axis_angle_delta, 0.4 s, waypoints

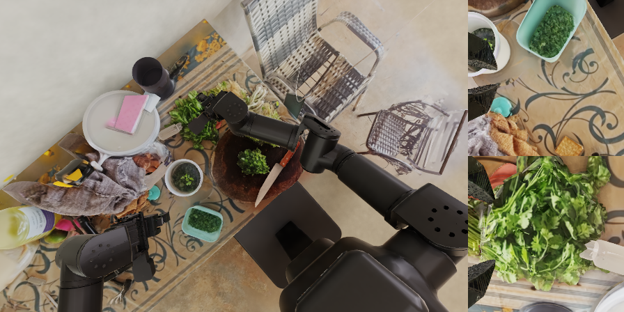R 630 -102 49, 33 6 -94, 94 8 34, 77. L 400 288 221, 0 -1 -100, 50 87 -1, 21. Camera 351 -11 1027, 5 -4 -100, -66 -75 0

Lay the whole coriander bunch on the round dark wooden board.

right position: 0.0 0.1 0.0; rotation: -0.32 0.10 -0.94 0.1; gripper: 5.1
left position: 0.0 0.0 0.0; rotation: 0.42 0.58 -0.70 0.1; gripper: 2.2
